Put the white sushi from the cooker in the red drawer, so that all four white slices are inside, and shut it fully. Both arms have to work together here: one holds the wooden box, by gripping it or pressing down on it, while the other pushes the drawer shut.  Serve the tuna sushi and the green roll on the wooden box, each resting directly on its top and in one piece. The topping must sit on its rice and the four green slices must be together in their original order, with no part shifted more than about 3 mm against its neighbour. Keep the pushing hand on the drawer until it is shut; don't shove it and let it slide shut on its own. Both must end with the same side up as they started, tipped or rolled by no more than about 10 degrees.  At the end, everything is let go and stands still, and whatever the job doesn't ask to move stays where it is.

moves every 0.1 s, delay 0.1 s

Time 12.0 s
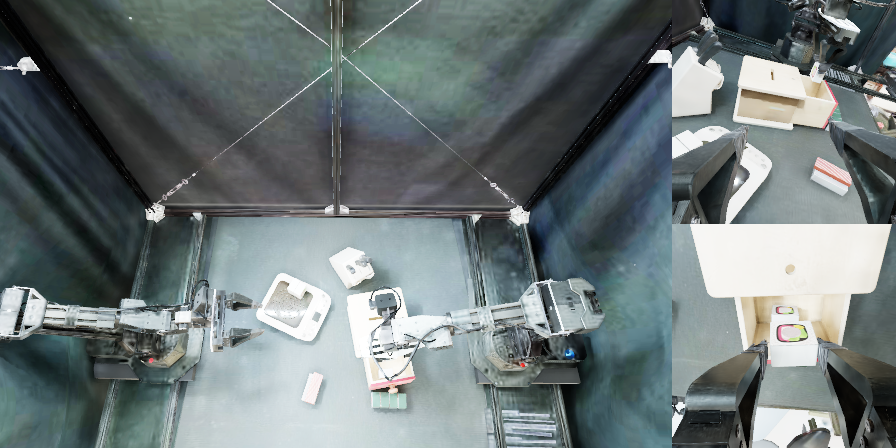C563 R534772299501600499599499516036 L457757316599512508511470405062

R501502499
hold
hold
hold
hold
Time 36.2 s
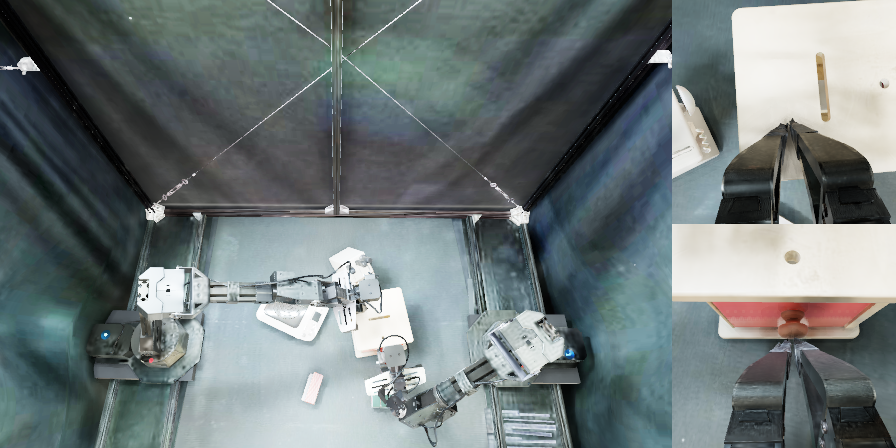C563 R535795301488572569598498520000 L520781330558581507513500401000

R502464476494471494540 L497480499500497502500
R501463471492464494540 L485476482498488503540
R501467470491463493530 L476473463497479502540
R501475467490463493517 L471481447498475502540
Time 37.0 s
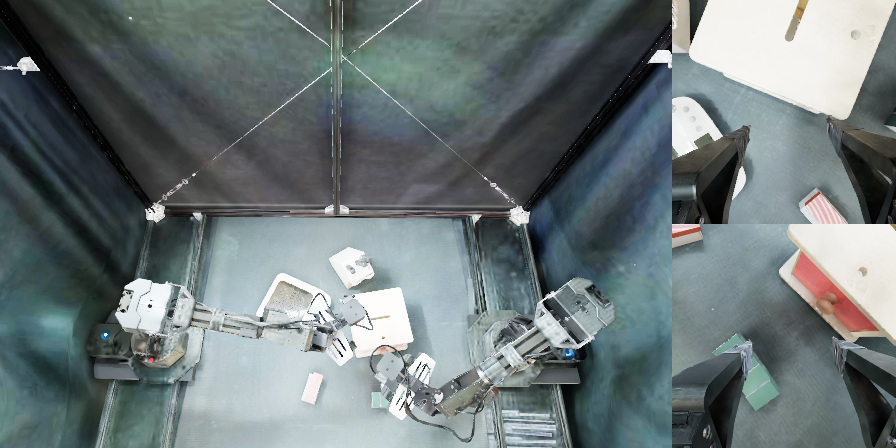C563 R535780286462586534553490584060 L506779310541588526560496420059

R498525468490464493500 L466515455498470505500
R497526475491471494500 L465521453498470506500
R497525480492477495500 L465521450498470505500
R499518486494487497500 L471518454498475504500
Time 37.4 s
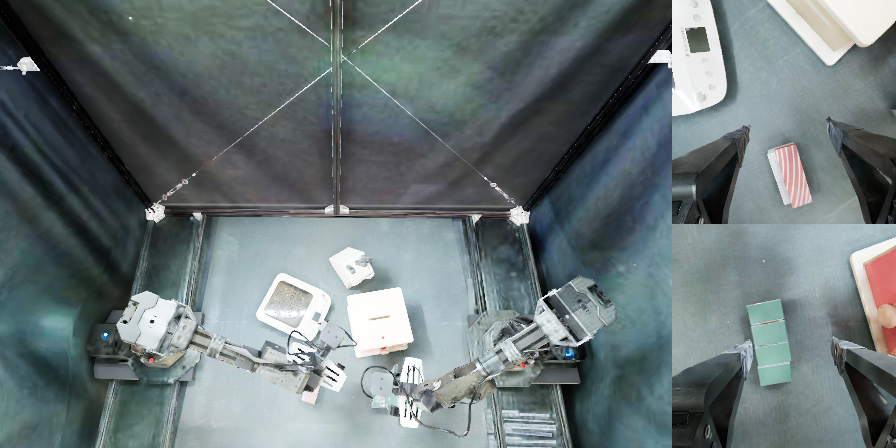C563 R535788278462592509513495599060 L494786295522591536587499450059

R499509490496495499500 L476515459499481503500
R499503492 L487507475499490501500
R499502493 L495500487500496500500
R500502493 L501496495
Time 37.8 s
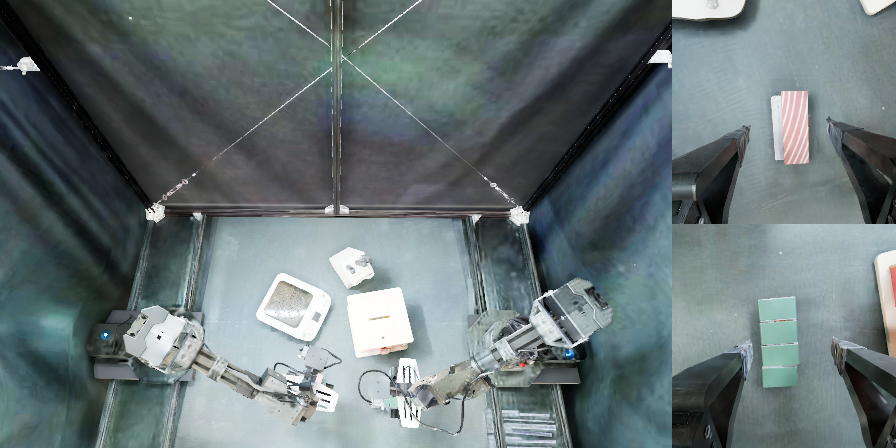C563 R534791276463593504506498600060 L486792283511592538595502469059

R500501494 L502496497
R500501494 L502496496
R500500496 L502496497
R499500497 L502496497
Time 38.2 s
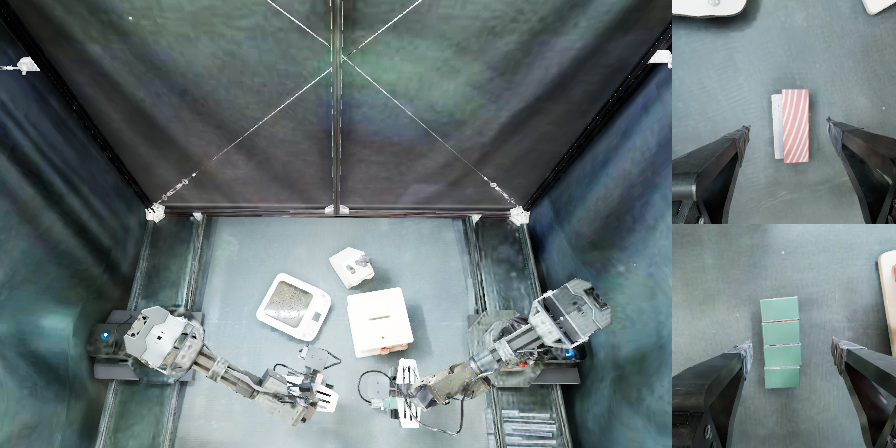C563 R534791276463593503506499600060 L486792283510592538596502470059

R500499497 L501497498
R500499497 L500498498
R500499498
R499499499
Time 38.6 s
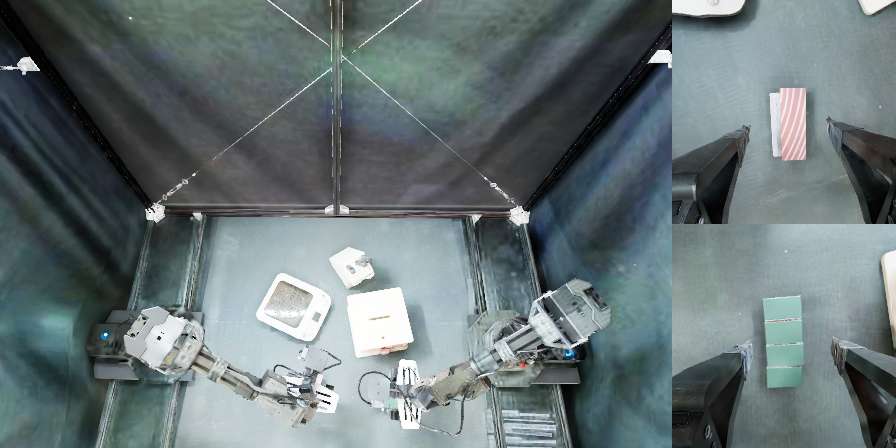C563 R534791275463593502505499600060 L486791283511592538596501470059

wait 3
R501509499 L499510500
R502518497500499500500 L499520499
R504526496 L499529499
R504529497 L497533500
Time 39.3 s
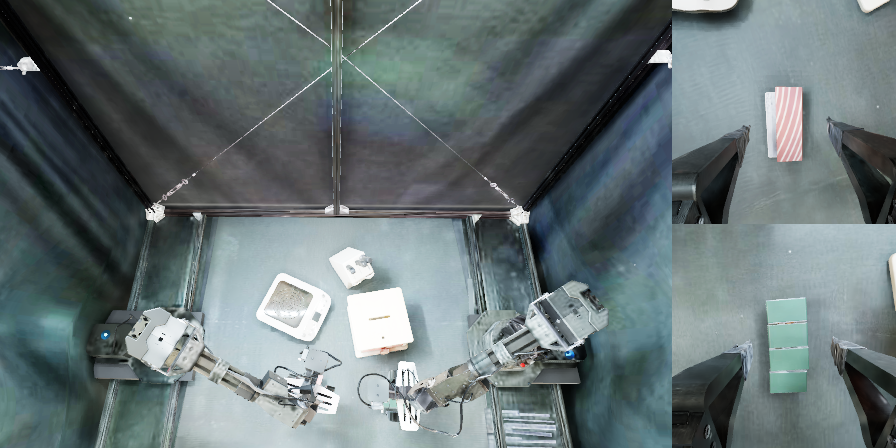C563 R534794274463593502504500600060 L487794282512592538596500471059

R503528499 L496534501
R502527500 L496532502
R503518501 L496522502
R503510502 L496512502
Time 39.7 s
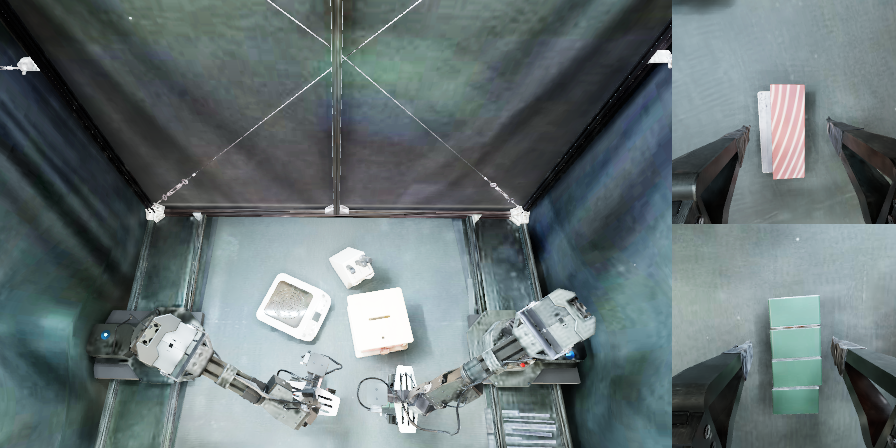C563 R534803273463593502504500600060 L488803281512592538596499471059

R504504502 L495507503
R503503502 L494506503
R504503502 L494505503
R504502501 L496504502
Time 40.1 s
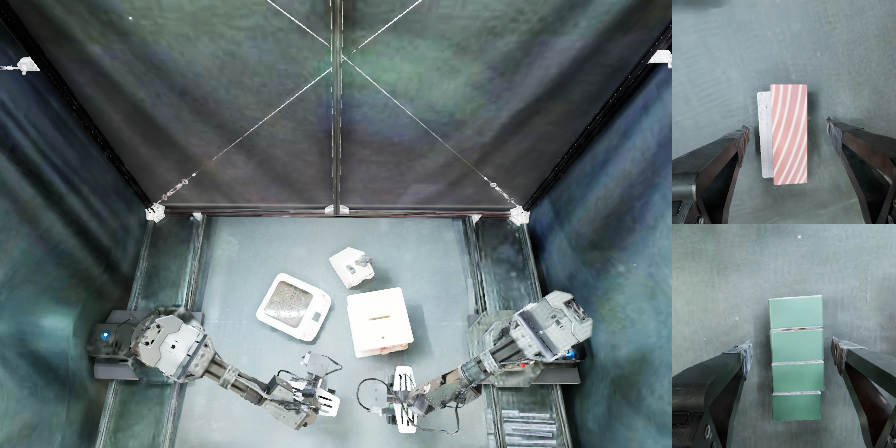C563 R534804273463593502504500600060 L487805282512592538596500470059

R503502502 L498502501
R502501501 L499502501
R501500501
hold
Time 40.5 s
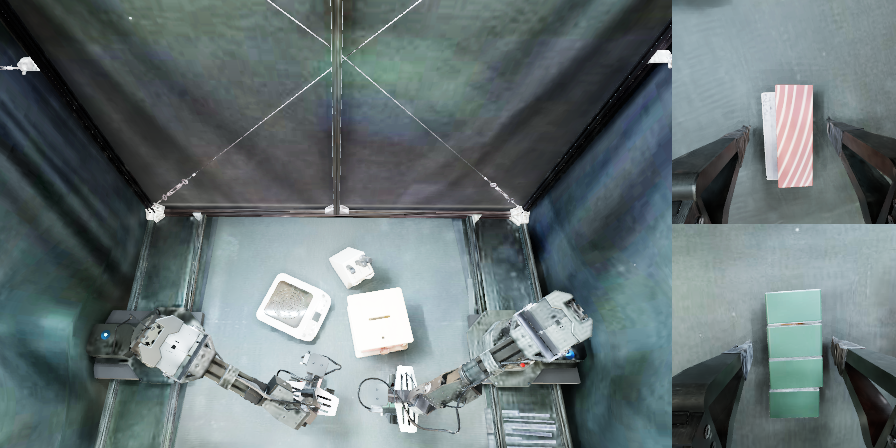C563 R535805274463593502504499600060 L486805282511592538596501470059

hold
hold
R499499500500500500467 L500499500500500499468
R499499500500500500467 L500499500500500500468
R500500500500500500480 L500500500500500500480
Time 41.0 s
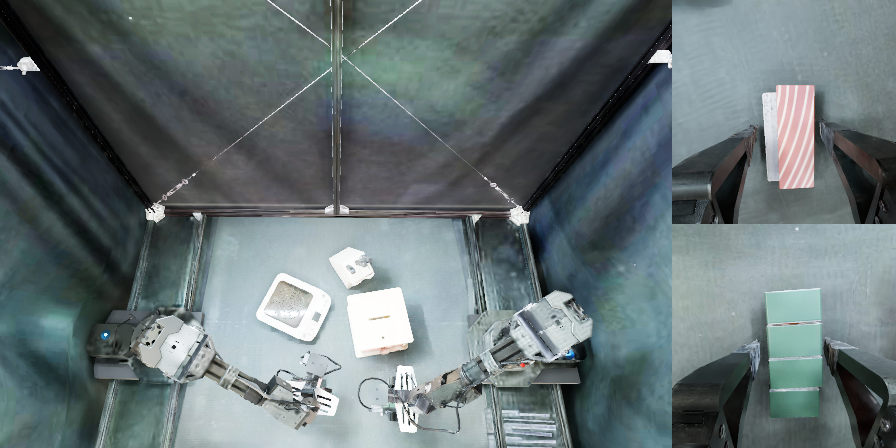C563 R535805274463593502504499600043 L486806282511592539596501470042

R500500500500500500491 L500499500500500500492
R499499500500500500491 L500499499500500500492
R499499500500500500491 L500499499500500500492
R499485500 L500483500
R499470500500502501490 L501467500
R503457505500517501490 L508445505
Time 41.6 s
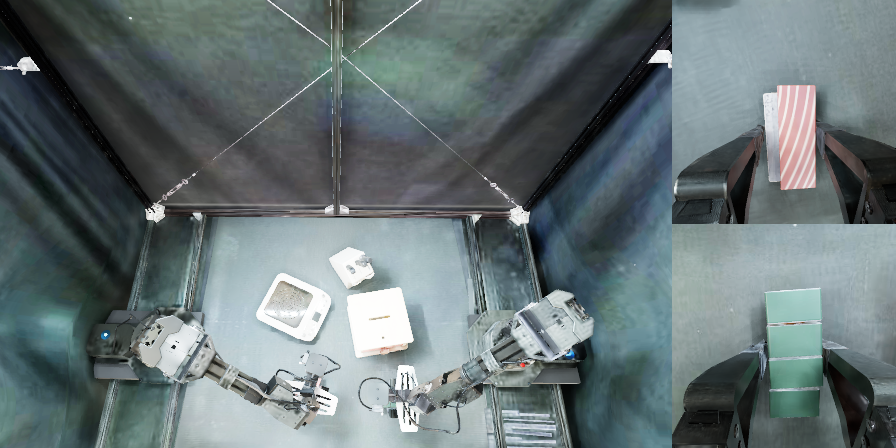C563 R536803274465593503504498600037 L485804283509591539596503471036

R506451509499530502490 L517429510498500497490
R511454513499538502490 L528430525498510497490
R511456515500539502490 L537436538498518497490
R512460517500539501490 L545448548498528497490
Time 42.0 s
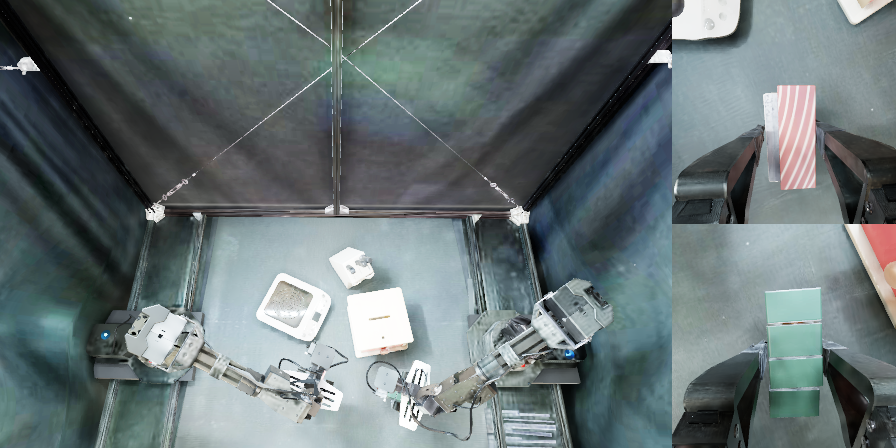C563 R539789278468593516540498592037 L490786286512592538592504461035

R513462517500540501490 L549455552498534496490
R514462518500540501490 L551464553498538495490
R515461518501540501490 L551469553498539495490
R514465517501533501490 L552475554498539495490
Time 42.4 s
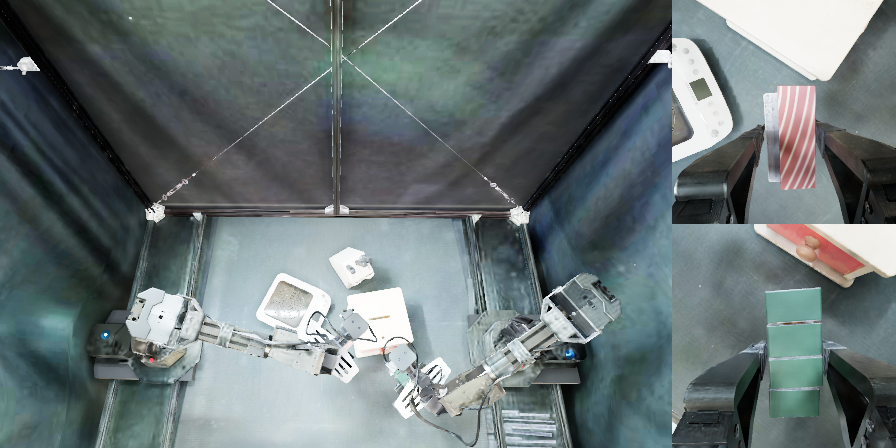C563 R545777285479593531579498561037 L504775304525593527565505424036

R513468516500528501490 L554481556497538495490
R507480511500517501490 L553493556497531496490
R501488507500508501490 L553498557498524496490
R497494503500503502490 L540505543498512497490
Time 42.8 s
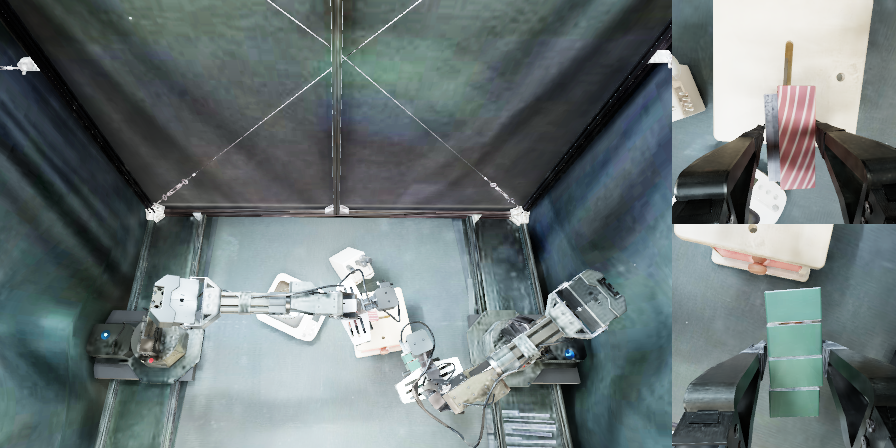C563 R550769289488592536593497537037 L521772323535593510523502403035

R497495502 L528510528498504497490
R496496502 L517512513499500497490
R496496502 L512512504500500497490
R497497502 L509503502500500496490
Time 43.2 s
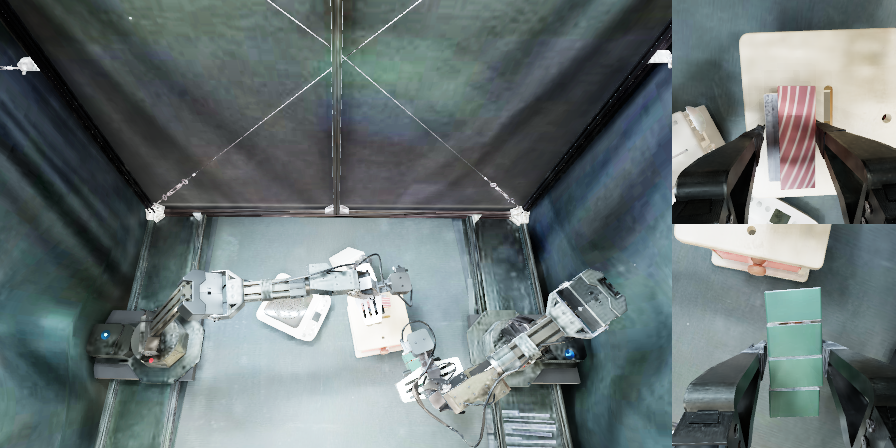C563 R549768290488592536593498536037 L528778332535593506516500401036

R498498502 L506500502500500497490
L504500502
L503499501
L502500501
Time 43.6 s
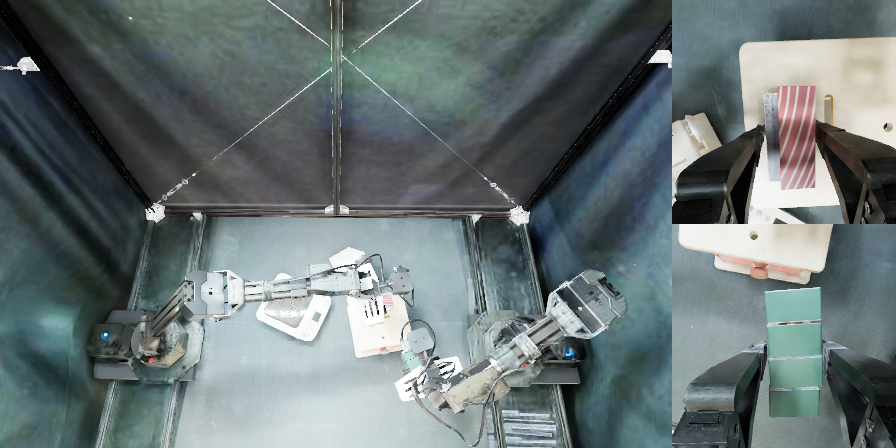C563 R549767290488592537594499535037 L530778332537593506516500401035

L502499501
L502499501
L501499502
hold
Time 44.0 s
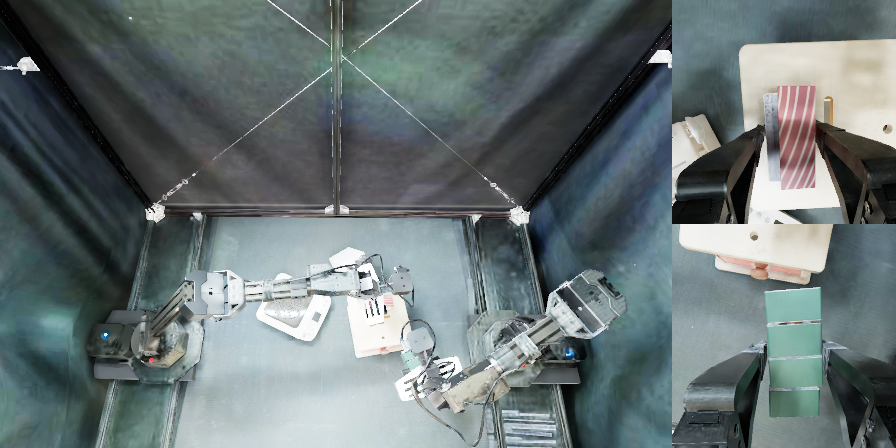C563 R549767290488592537594499535037 L530779332538592506516500401035

hold
hold
hold
L500500501500500500516
L500500501500500500516
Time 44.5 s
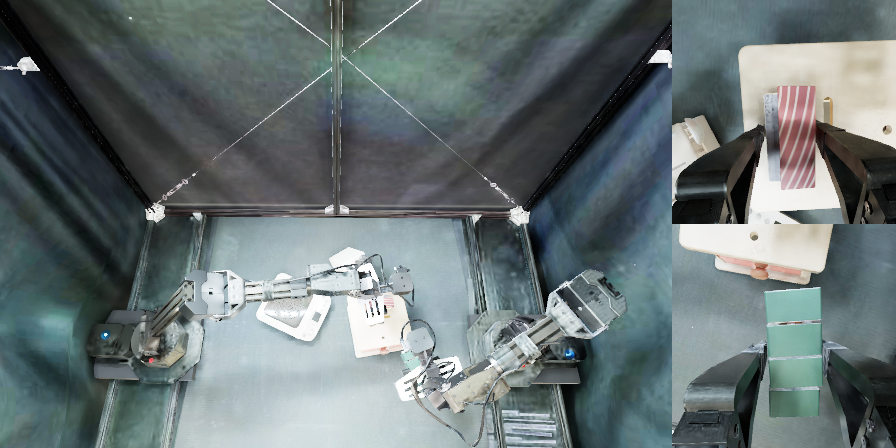C563 R549767290488592537594499535037 L530779332538592506516500401037

L500498501500500500511
L500498501
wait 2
L501497500
L501485500
L503473499
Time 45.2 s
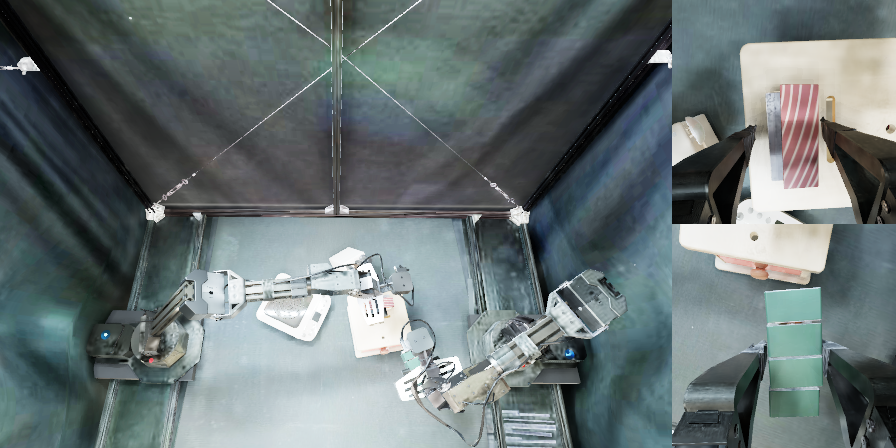C563 R549767290488592537594499535037 L530779333537593506516500401050

R495489508500511499490 L493458503
R490478516500523500490 L481449505
R486471524500535499490 L465443510
R484470527500542499490 L453442514501499497500
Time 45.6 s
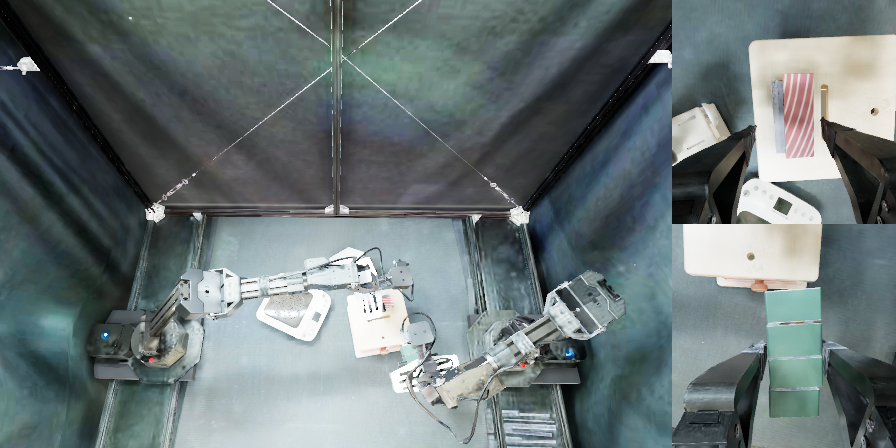C563 R546762293493592538598500518037 L526768334536593506516500401050

R484473528499544498490 L443454516
R483477528499545498490 L438464515
R483486529499545498490 L436473515
R482494530500545498490 L435480515
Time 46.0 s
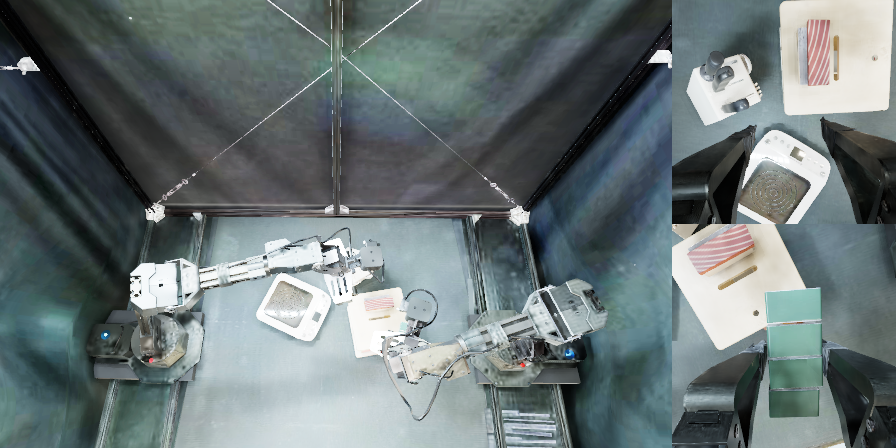C563 R540752304514592536593500464037 L508752339538592507516500401050

R484510526500544498490 L447494512
R486524522499544498490 L461505508
R490538514498544499490 L479509503
R493546509498544499490 L491505499
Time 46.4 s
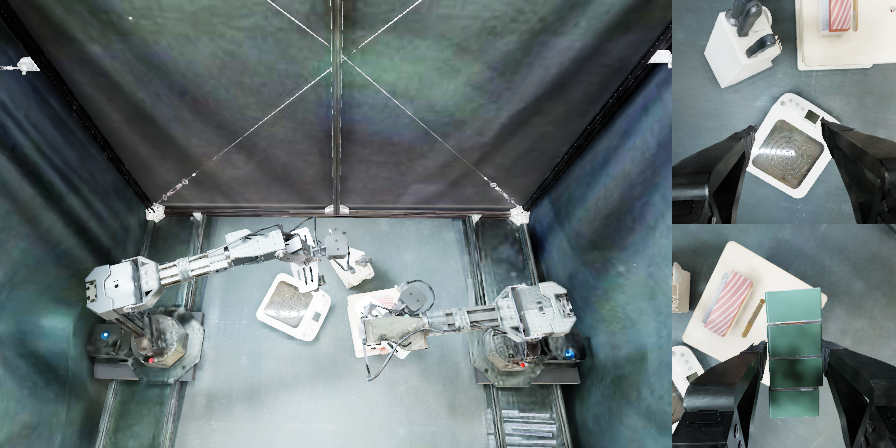C563 R535756313532592523559501419037 L491750343538592507517500401050

R497547503498536499490 L497502498
R501548500498528498490 L498501498
R502540497498515498490 L498501498
R502532497498506498490 L498501498
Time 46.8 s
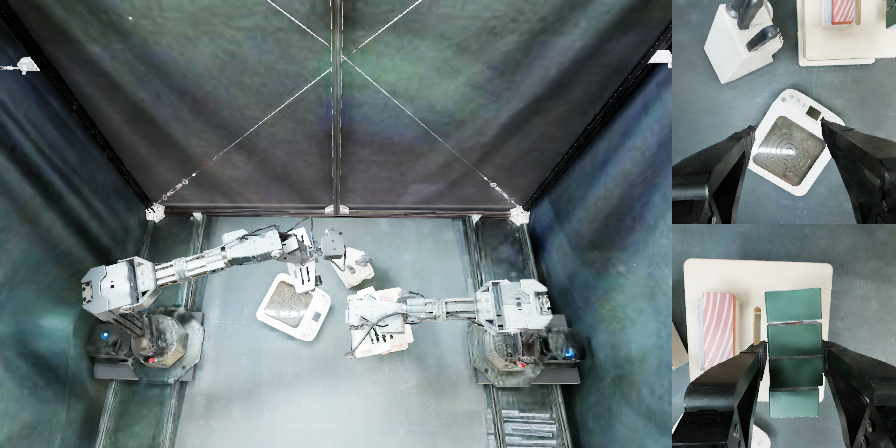C563 R533771315537592509520501402037 L490750344538592507517500401050

R503520496499502498490
R504511497
R504506498
R504504497
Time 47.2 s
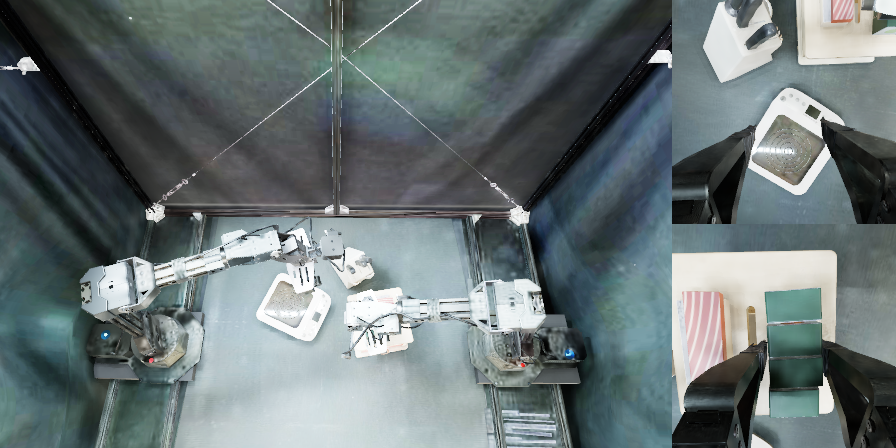C563 R533776315537593507516501401037 L489750343538592507517500401050

R505504497
R505504498
R504503498
R502502499
hold
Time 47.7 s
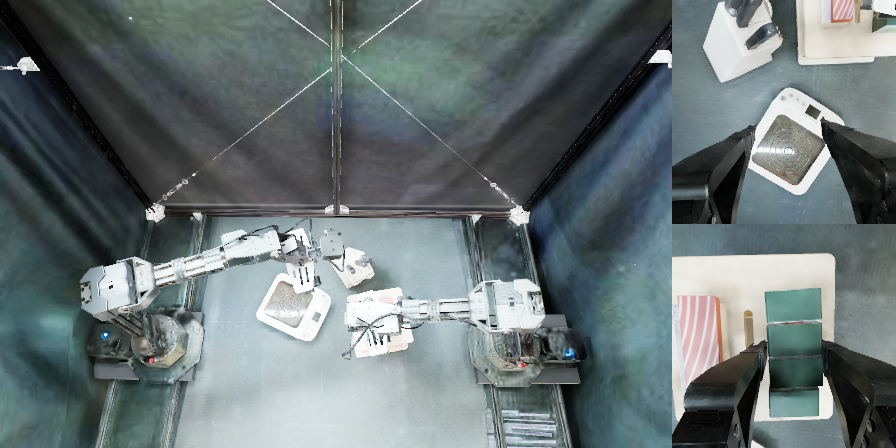C563 R533777315539592506516500401037 L489750343538592507517500401050

hold
hold
hold
R500500500499500500515
R500499499499500500515
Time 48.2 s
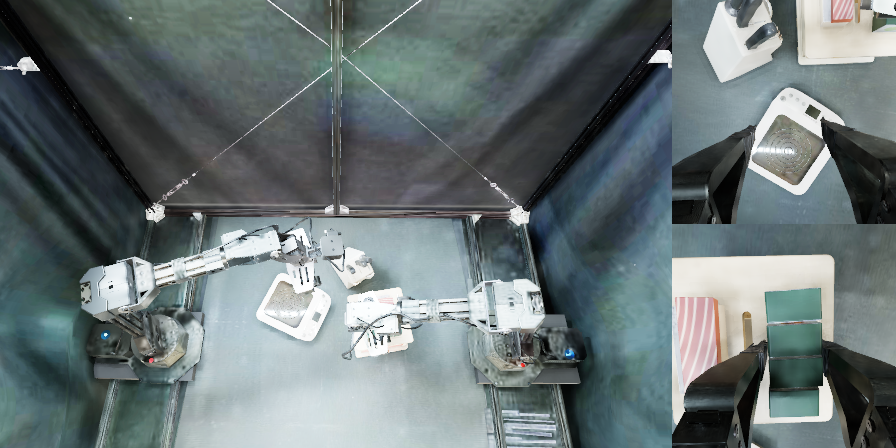C563 R534777315539592506516500401038 L489750343538592507517500401050

R500499500500499500510
hold
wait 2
R499488500
R498477500
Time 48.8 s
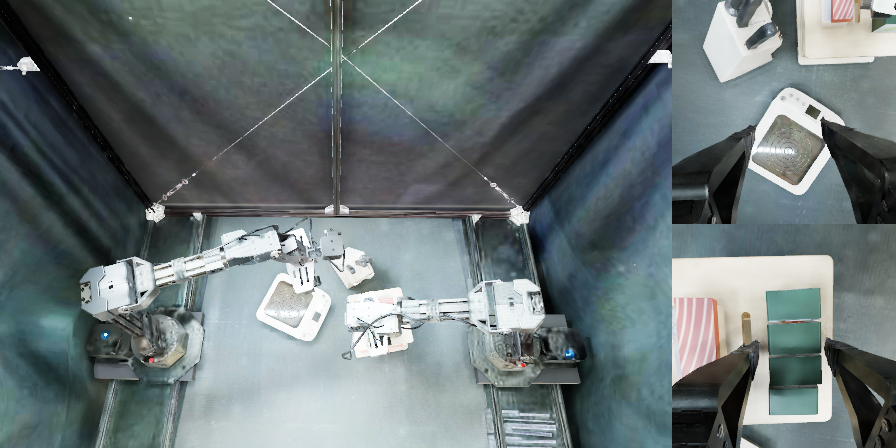C563 R534777314540592506516500401050 L489750343538592507517500401050

R506465508
R515457517
R528460529
R536467536
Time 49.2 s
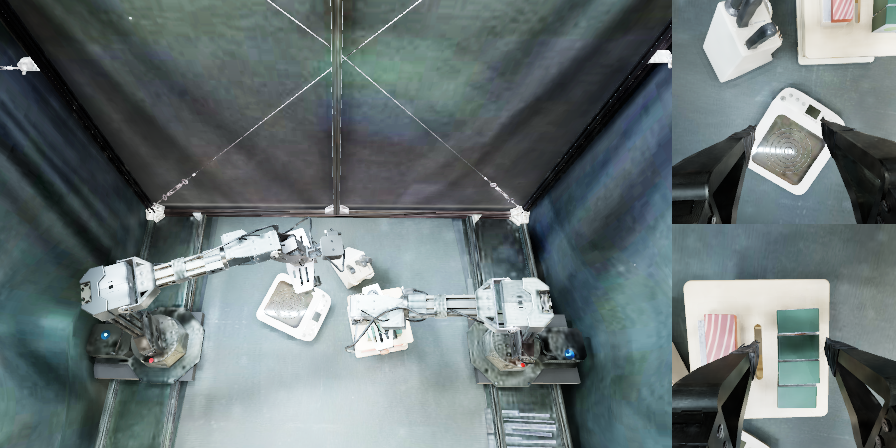C563 R538767318541591506517499401050 L489750343538592507517500401050

R537479533
R532487528
R519494515
R508497506
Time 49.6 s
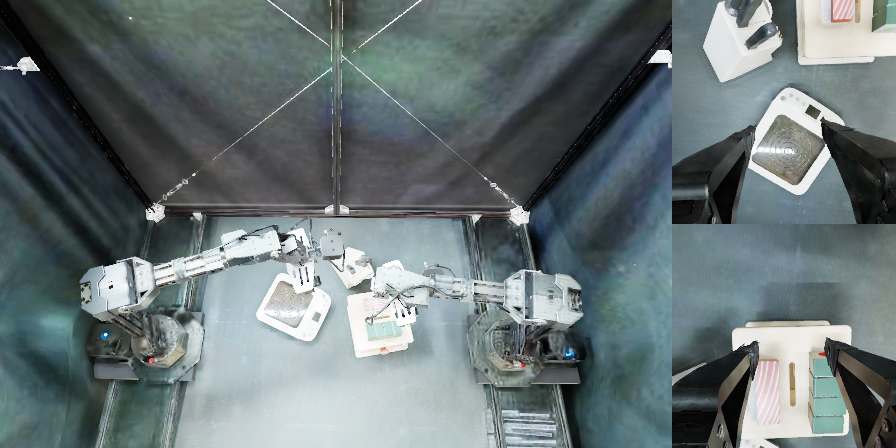C563 R549760329540592505516499401050 L489750343538592507517500401050

R502499501
hold
hold
hold
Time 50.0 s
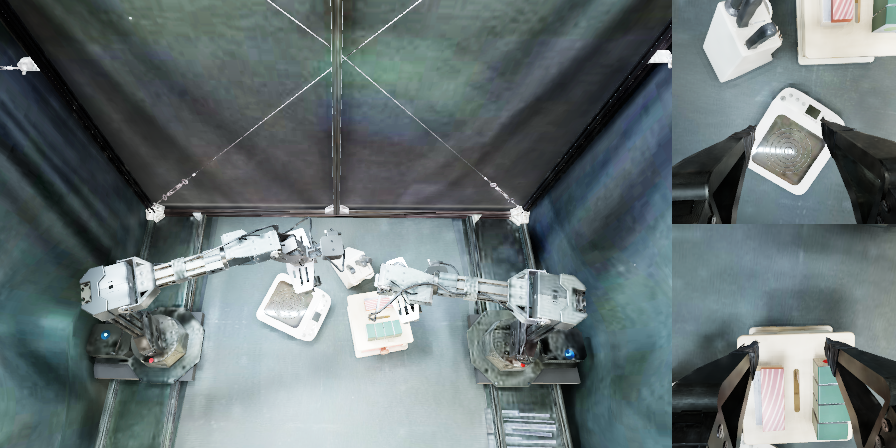C563 R550760330540592506516499401050 L489750343538592507517500401050

hold
hold
hold
hold
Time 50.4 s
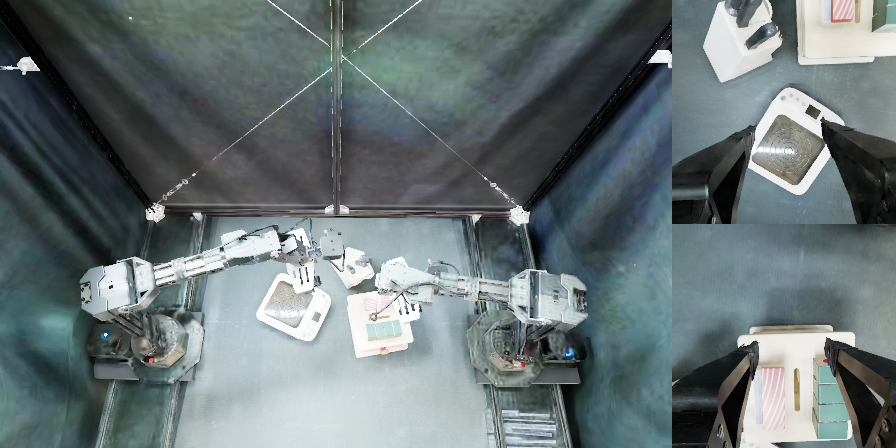C563 R550760330539592506516499401050 L489750343538592507517500401050

hold
hold
hold
hold
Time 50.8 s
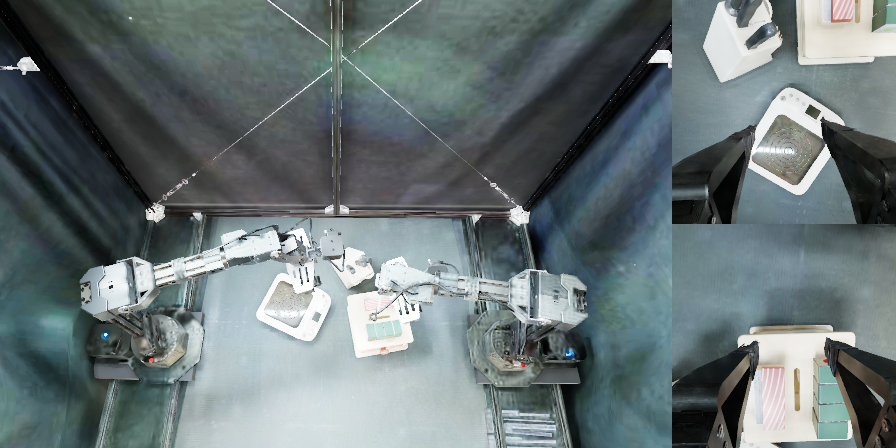C563 R550760330539592506516499401050 L489750343538592507517500401050

hold
hold
hold
hold
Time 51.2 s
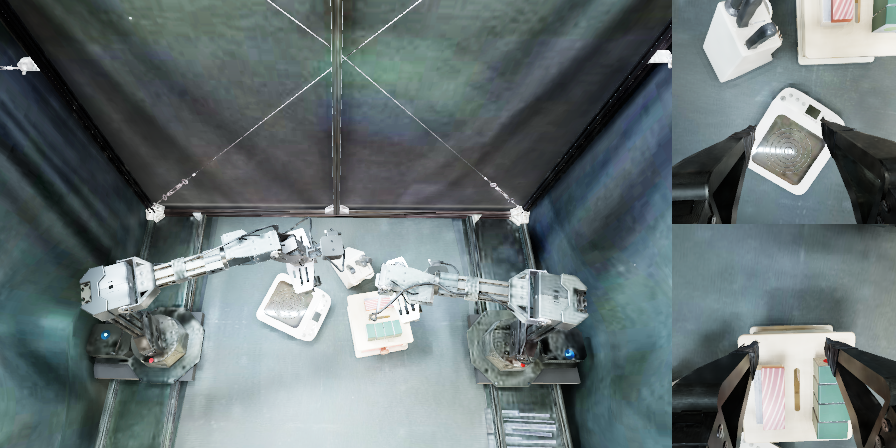C563 R550760330539592506516499401050 L489750343538592507517500401050

done
